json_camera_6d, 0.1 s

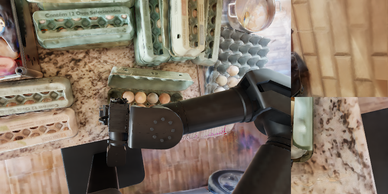R -113 45 636, -22 -3 97, -97 -4 -22, 40. L -513 -131 294, 10 -96 24, 96 16 24, 95. Camera 694, 23 4 -97
{"right": {"position": [-0.113, 0.045, 0.636], "rotation": [-0.050, 0.998, 0.023, -0.974, -0.044, -0.222], "gripper": 0.040}, "left": {"position": [-0.513, -0.131, 0.294], "rotation": [0.271, -0.211, -0.939, 0.958, 0.157, 0.241], "gripper": 0.095}}

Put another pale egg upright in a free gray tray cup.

{"right": {"position": [-0.114, 0.045, 0.634], "rotation": [-0.048, 0.999, 0.023, -0.972, -0.041, -0.231], "gripper": 0.027}, "left": {"position": [-0.513, -0.131, 0.294], "rotation": [0.271, -0.211, -0.939, 0.958, 0.157, 0.241], "gripper": 0.095}}
